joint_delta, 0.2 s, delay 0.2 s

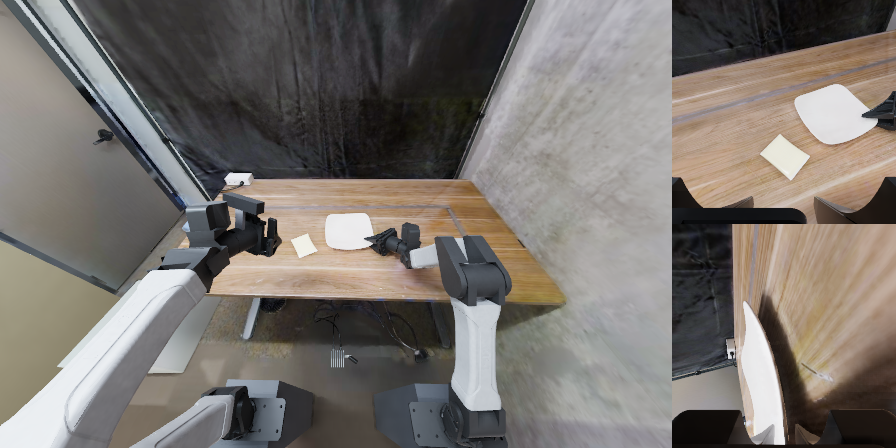R joints 3 135 72 34 -33 73, 530 -96 18, 71 58 -39, -29 -26 -92, 19. L joints 3 72 60 -20 20 14, 374 223 222, 82 -29 -49, -35 -94 -3, 59. Camera 30 15 650, 69 3 -72, 2 -100 -2

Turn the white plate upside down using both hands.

R503511503510504509481 L500500500500500500499
